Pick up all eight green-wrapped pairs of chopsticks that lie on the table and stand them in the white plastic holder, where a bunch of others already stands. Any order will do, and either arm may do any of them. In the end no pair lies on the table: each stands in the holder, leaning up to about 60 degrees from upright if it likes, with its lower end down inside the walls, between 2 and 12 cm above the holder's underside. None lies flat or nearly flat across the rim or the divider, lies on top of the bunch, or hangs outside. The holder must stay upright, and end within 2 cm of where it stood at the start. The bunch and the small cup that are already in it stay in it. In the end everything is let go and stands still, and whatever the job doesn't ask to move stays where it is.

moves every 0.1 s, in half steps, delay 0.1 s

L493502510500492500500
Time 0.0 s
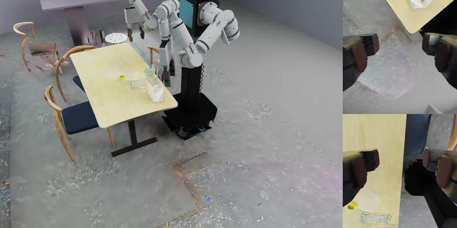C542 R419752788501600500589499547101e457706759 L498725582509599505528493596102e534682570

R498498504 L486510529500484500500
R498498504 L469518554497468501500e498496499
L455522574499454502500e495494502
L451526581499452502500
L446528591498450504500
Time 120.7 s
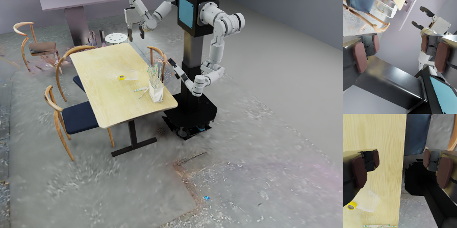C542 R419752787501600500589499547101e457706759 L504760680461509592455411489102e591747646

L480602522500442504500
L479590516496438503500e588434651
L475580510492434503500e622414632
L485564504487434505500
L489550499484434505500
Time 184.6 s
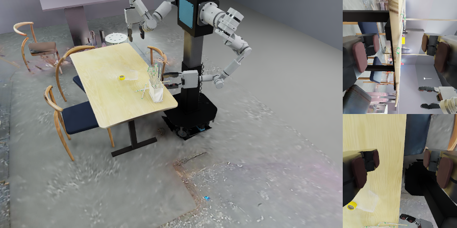C542 R419752787501600500589499547101e457706759 L486793675401503490497400501101e641724678

hold
hold
hold
hold
hold
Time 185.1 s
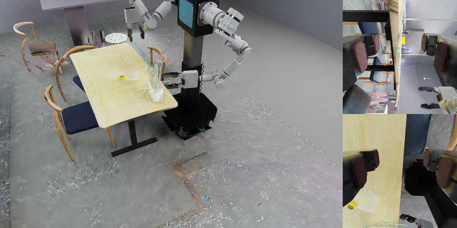C542 R419752787501600500589499547101e457706759 L486793675401503490497400501101e641724678

hold
hold
hold
hold
hold
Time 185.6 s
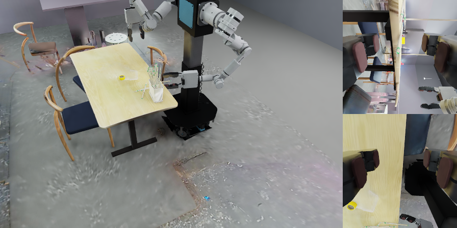C542 R419752787501600500589499547101e457706759 L486793675401503490497400501102e641724678

hold
hold
hold
hold
hold
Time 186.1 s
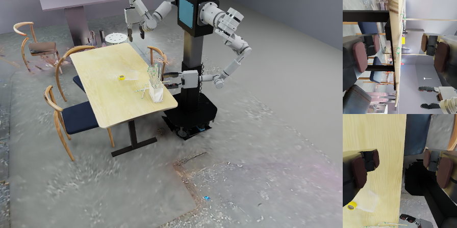C542 R419752787501600500589499547101e457706759 L486793675401503490497400501101e641724678

hold
hold
hold
hold
hold
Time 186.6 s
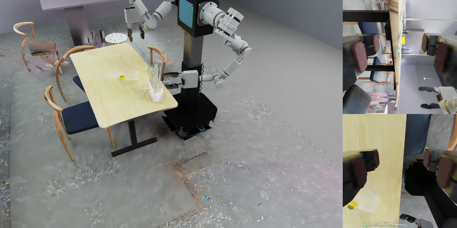C542 R419752787501600500589499547101e457706759 L486793675401503490497400501101e641724678

hold
hold
hold
hold
hold
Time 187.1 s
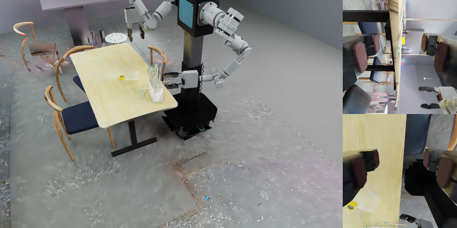C542 R419752787501600500589499547101e457706759 L486793675401503490497400501101e641724678

hold
hold
hold
hold
hold
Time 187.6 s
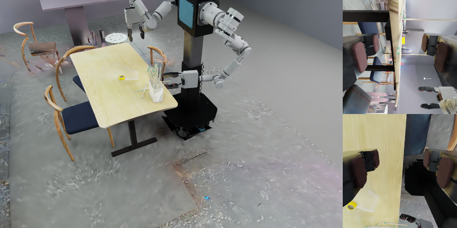C542 R419752787501600500589499547101e457706759 L486793675401503490497400501102e641724678

hold
hold
hold
hold
hold
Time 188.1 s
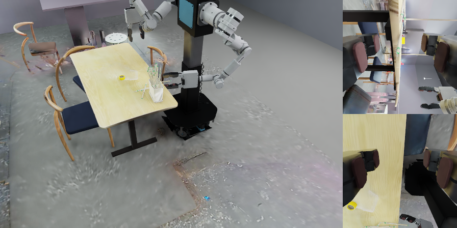C542 R419752787501600500589499547101e457706759 L486793675401503490497400501101e641724678

hold
hold
hold
hold
hold
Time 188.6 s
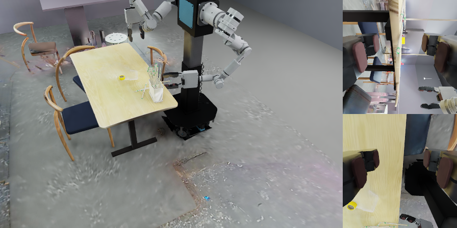C542 R419752787501600500589499547101e457706759 L486793675401503490497400501101e641724678

hold
hold
hold
hold
hold
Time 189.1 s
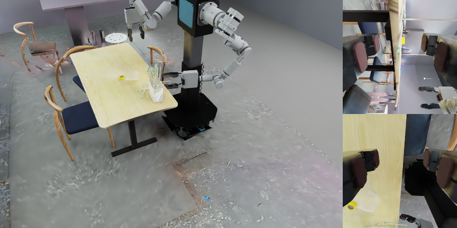C542 R419752787501600500589499547101e457706759 L486793675401503490497400501101e641724678

hold
hold
hold
hold
hold
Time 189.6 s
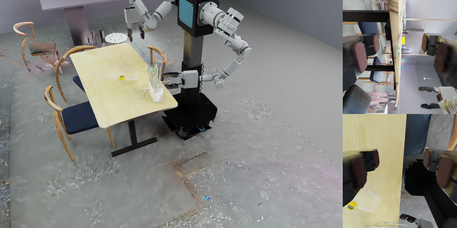C542 R419752787501600500589499547101e457706759 L486793675401503490497400501101e641724678

hold
hold
hold
hold
hold
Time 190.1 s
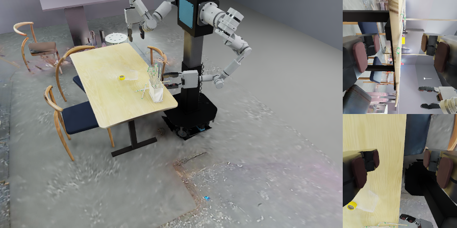C542 R419752787501600500589499547101e457706759 L486793675401503490497400501101e641724678

hold
hold
hold
hold
hold
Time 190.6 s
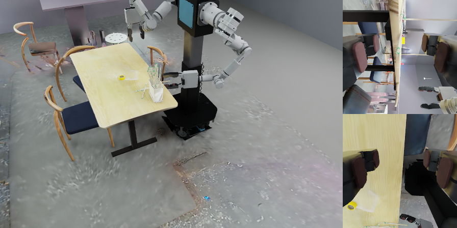C542 R419752787501600500589499547101e457706759 L486793675401503490497400501101e641724678

hold
hold
hold
hold
hold
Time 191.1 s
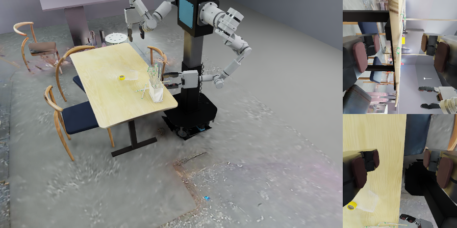C542 R419752787501600500589499547101e457706759 L486793675401503490497400501101e641724678

hold
hold
hold
hold
hold
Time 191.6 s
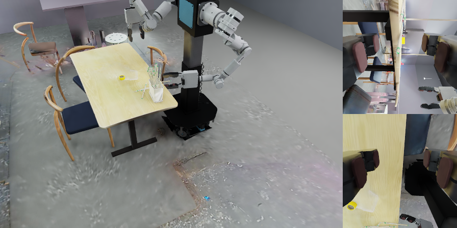C542 R419752787501600500589499547101e457706759 L486793675401503490497400501101e641724678

hold
hold
hold
hold
hold
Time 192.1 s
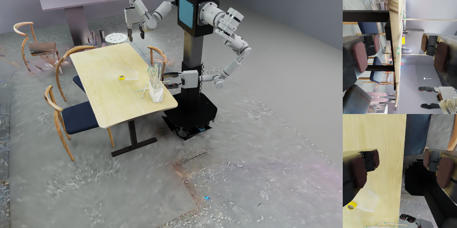C542 R419752787501600500589499547101e457706759 L486793675401503490497400501101e641724678

hold
hold
hold
hold
hold
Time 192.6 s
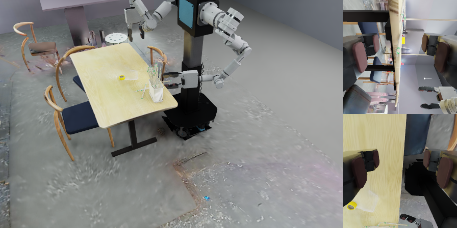C542 R419752787501600500589499547101e457706759 L486793675401503490497400501101e641724678

hold
hold
hold
hold
hold
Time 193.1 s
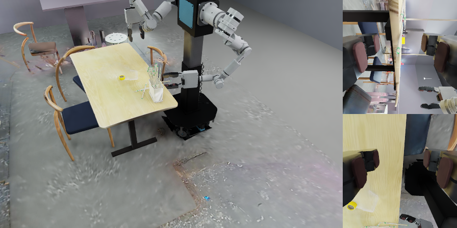C542 R419752787501600500589499547101e457706759 L486793675401503490497400501101e641724678

hold
hold
hold
hold
hold
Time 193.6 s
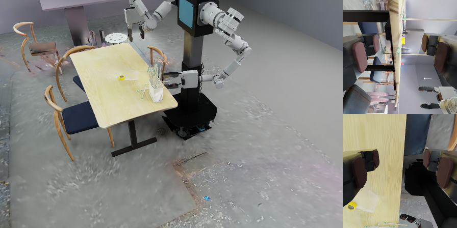C542 R419752787501600500589499547101e457706759 L486793675401503490497400501101e641724678

hold
hold
hold
hold
hold
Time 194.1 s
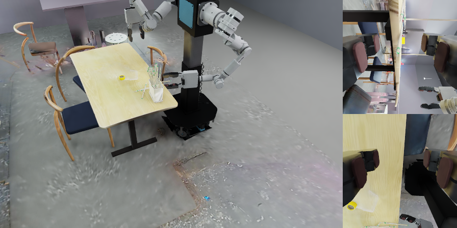C542 R419752787501600500589499547101e457706759 L486793675401503490497400501101e641724678

hold
hold
hold
hold
hold
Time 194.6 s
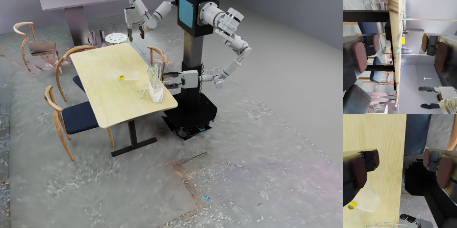C542 R419752787501600500589499547101e457706759 L486793675401503490497400501101e641724678

hold
hold
hold
hold
hold
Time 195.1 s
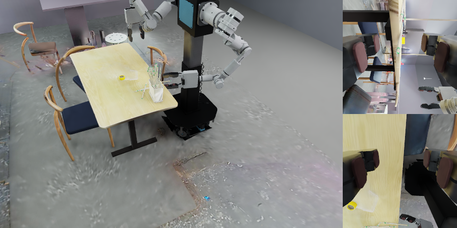C542 R419752787501600500589499547101e457706759 L486793675401503490497400501101e641724678

hold
hold
hold
hold
hold
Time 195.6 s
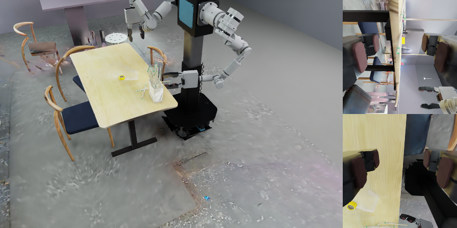C542 R419752787501600500589499547101e457706759 L486793675401503490497400501101e641724678

hold
hold
hold
hold
hold
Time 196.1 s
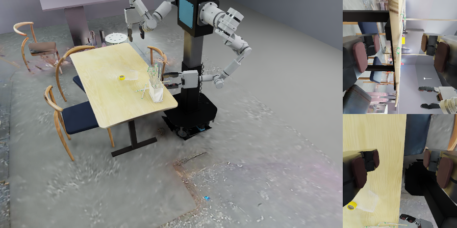C542 R419752787501600500589499547101e457706759 L486793675401503490497400501101e641724678

hold
hold
hold
hold
hold
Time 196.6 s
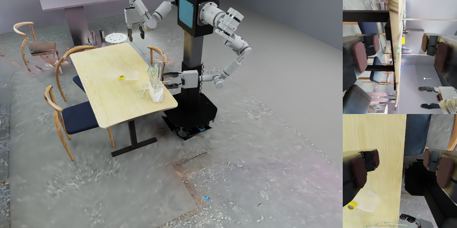C542 R419752787501600500589499547101e457706759 L486793675401503490497400501101e641724678

hold
hold
hold
hold
hold
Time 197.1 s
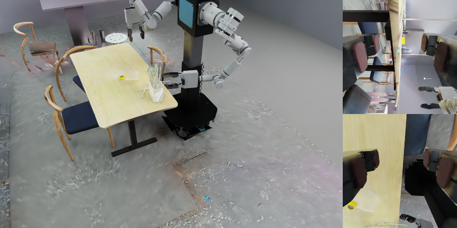C542 R419752787501600500589499547101e457706759 L486793675401503490497400501101e641724678

L499500497500500500475
L499500497500500500478
L499500497500500500477
L498500495500500500481
L498500495500500500487
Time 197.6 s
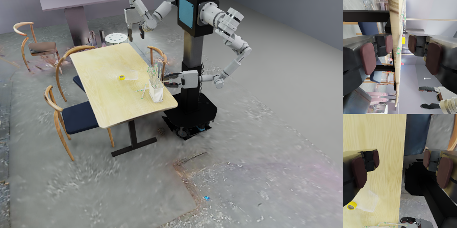C542 R419752787501600500589499547101e457706759 L486793674401503490497400501049e641724678

L499500497500500500480
L498500499500500500491
hold
L501500498500500500506
L500500500500500500495
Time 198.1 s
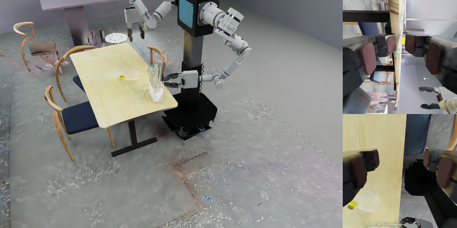C542 R419752787501600500589499547101e457706759 L486793674401503490497400501021e642724678

hold
hold
hold
L500498500
L499494502
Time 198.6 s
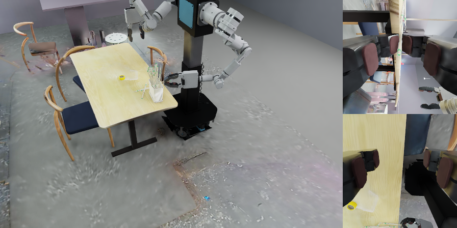C542 R419752787501600500589499547101e457706759 L486793674401503490497400501017e642724678

L500490504
L500484504
L500478504
L499486502
L499496502
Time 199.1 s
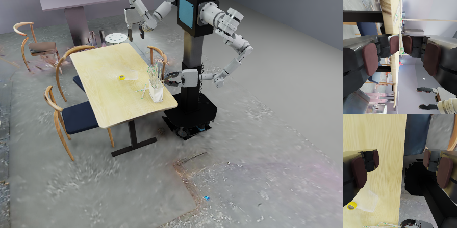C542 R419752787501600500589499547101e457706759 L485789674401503490497400501017e643722679

hold
hold
hold
hold
hold
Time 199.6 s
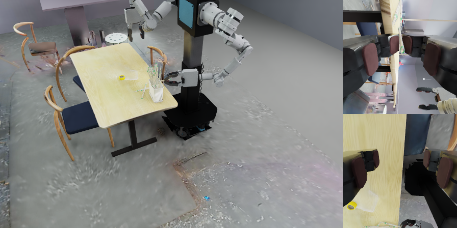C542 R419752787501600500589499547101e457706759 L485789674401503490497400501017e643722679

hold
hold
hold
hold
L499498502500508500500
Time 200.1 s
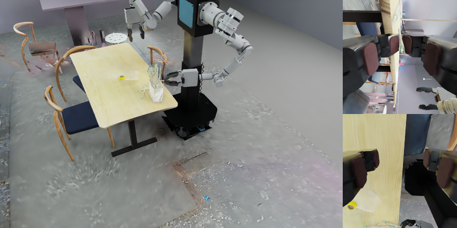C542 R419752787501600500589499547101e457706759 L485789674401503490497400501017e644722677

L498496504500516500500
L498482499496524503500
L497470496494528504500
L500460478488536507500e530520359
L503454459484544510500e517520317
